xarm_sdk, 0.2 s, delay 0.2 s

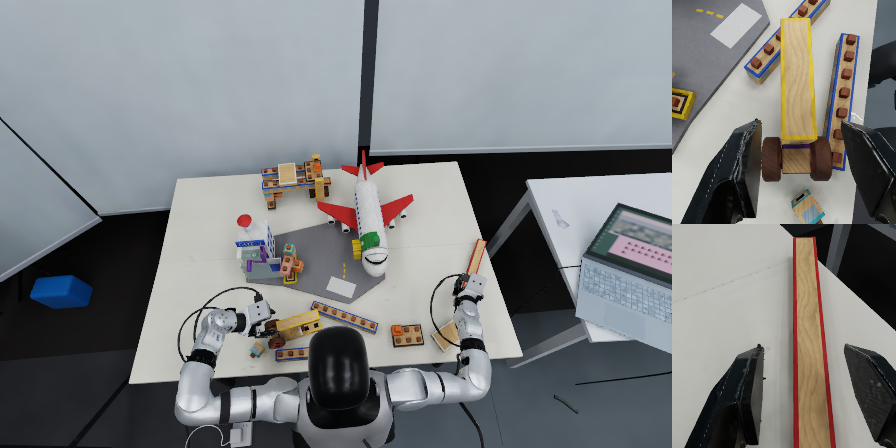R 313 -440 69, 77 -41 -49, -49 -87 -3, 51. L 215 176 170, 15 -70 -70, -98 -20 0, 51. Camera -83 6 1153, 52 -3 -85, -9 -100 -2
right.set_servo_cartesian([313.4, -439.9, 69.3, -176.5, -60.6, -32.2])
right.set_gripper_position(538)
left.set_servo_cartesian([215.4, 176.2, 169.9, -179.8, -45.7, -78.4])
left.set_gripper_position(538)

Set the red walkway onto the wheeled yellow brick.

right.set_servo_cartesian([308.9, -450.6, 55.0, -179.8, -60.0, -31.2])
right.set_gripper_position(550)
left.set_servo_cartesian([214.2, 176.7, 167.5, -180.9, -45.4, -77.3])
left.set_gripper_position(548)
